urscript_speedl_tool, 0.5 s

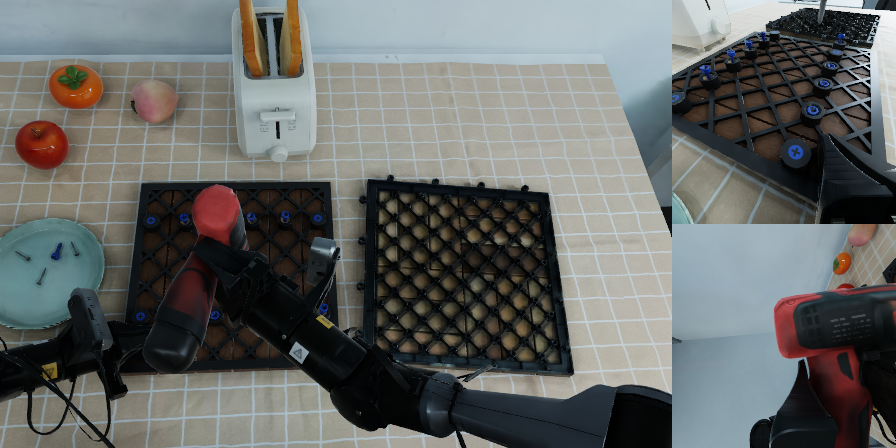R -99 600 270, -79 1 61, -4 100 -7, 50. L -211 835 259, 77 48 42, 47 1 -88, 2. Camera 863, 6 88 47, 100 -7 0

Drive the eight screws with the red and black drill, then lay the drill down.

speedl(in_tool([0.036, 0.015, 0.168, -0.01, 0.19, -0.01]), a=5) # right
rq_move(236) # right
speedl(in_tool([0.000, 0.000, -0.001, 0.00, 0.00, 0.00]), a=5) # left
rq_move(253) # left
